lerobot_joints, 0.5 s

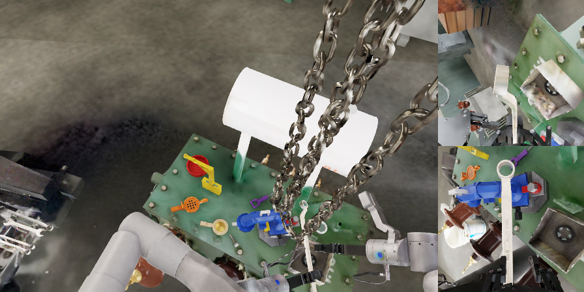R joints 109 46 -130 -74 112 58 38, 461 -179 208, -6 64 -77, 38 -70 -61, 37. L joints -63 13 88 -111 45 42 -55, 385 -170 183, 58 -56 -59, -26 55 -79, 6. Camera 149 0 1107, 47 22 -86, 43 -90 0
{"right_j1.pos": 109.1, "right_j2.pos": 45.7, "right_j3.pos": -129.6, "right_j4.pos": -74.5, "right_j5.pos": 112.4, "right_j6.pos": 57.7, "right_j7.pos": 38.1, "right_grip.pos": 52, "left_j1.pos": -63.3, "left_j2.pos": 13.4, "left_j3.pos": 87.5, "left_j4.pos": -111.3, "left_j5.pos": 45.2, "left_j6.pos": 42.4, "left_j7.pos": -55.0, "left_grip.pos": 9}

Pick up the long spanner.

{"right_j1.pos": 106.8, "right_j2.pos": 63.2, "right_j3.pos": -131.8, "right_j4.pos": -93.5, "right_j5.pos": 115.0, "right_j6.pos": 41.5, "right_j7.pos": 27.8, "right_grip.pos": 54, "left_j1.pos": -68.0, "left_j2.pos": 19.4, "left_j3.pos": 82.0, "left_j4.pos": -122.5, "left_j5.pos": 41.1, "left_j6.pos": 46.2, "left_j7.pos": -64.7, "left_grip.pos": 0}
